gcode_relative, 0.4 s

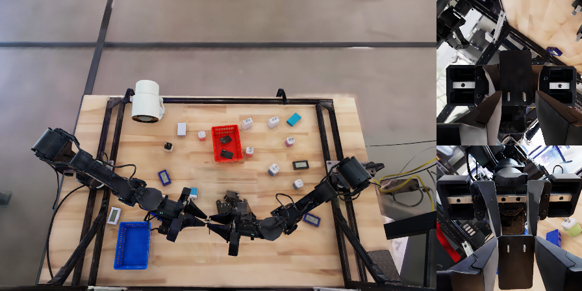R -173 29 162, 15 99 -3, 80 -13 -59, 29. L -165 59 164, -28 -93 -22, 80 -10 -59, 27. Camera -302 15 1041, 41 -1 -91, 0 -100 1

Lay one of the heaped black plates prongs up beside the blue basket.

T1 G91 G1 X0.0 Y-0.3 Z-0.3 A0.0 B0.0 C0.0 S23.3
T2 G91 G1 X-1.4 Y-4.2 Z-1.6 A-0.3 B-0.1 C-0.1 S6.7
